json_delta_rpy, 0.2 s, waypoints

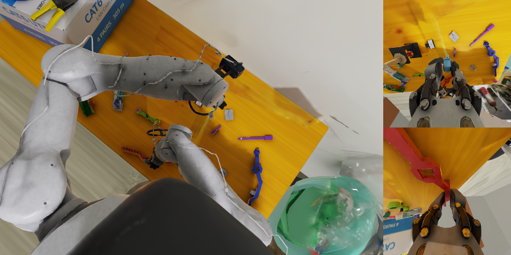R 186 216 39, -32 26 -91, -90 -38 21, 12. L 469 147 221, 29 -5 -96, -9 -100 3, 16. Camera 182 20 1039, 19 16 -97, 63 -78 0

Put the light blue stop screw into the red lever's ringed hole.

{"right": {"position": {"x": 4.2, "y": -0.6, "z": 26.8}, "rotation": {"roll": 1.3, "pitch": -1.4, "yaw": 0.3}, "grip": 0.00}, "left": {"position": {"x": 0.1, "y": 0.1, "z": 0.0}, "rotation": {"roll": 0.0, "pitch": -0.1, "yaw": 0.0}, "grip": 0.00}}
